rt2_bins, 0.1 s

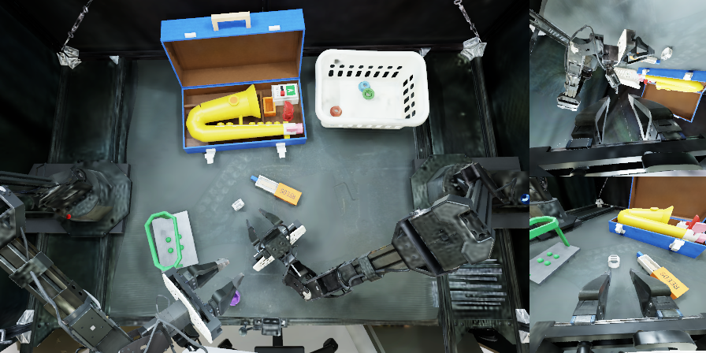R -59 35 45, 75 58 -31, 62 -78 3, 34. L -176 73 210, 52 -71 -46, 59 70 -41, 36. Camera -136 -5 860, 22 2 -98, -1 -100 -2

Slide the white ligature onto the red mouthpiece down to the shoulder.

0 128 130 126 131 128 127 109 128 128 128 128 128 128 100
